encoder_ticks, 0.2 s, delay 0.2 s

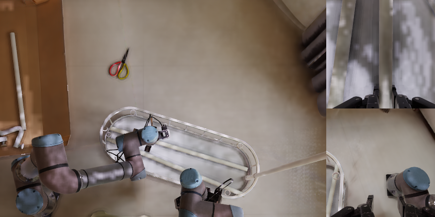R joints 101 -109 93 -52 -109 -76, 228 -329 418, -28 -37 -88, -96 4 28, 43. L joints 36 -60 100 -131 -87 34, 478 6 28, 5 1 -100, 100 5 5, 22. Camera 205 -130 2153, 21 6 -98, 34 -94 1
3194,809,3101,1455,809,1188,43,2455,1362,3190,557,1057,2430,22

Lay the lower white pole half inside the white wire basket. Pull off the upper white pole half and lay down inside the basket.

3194,809,3101,1455,809,1188,44,2455,1366,3193,552,1057,2429,0
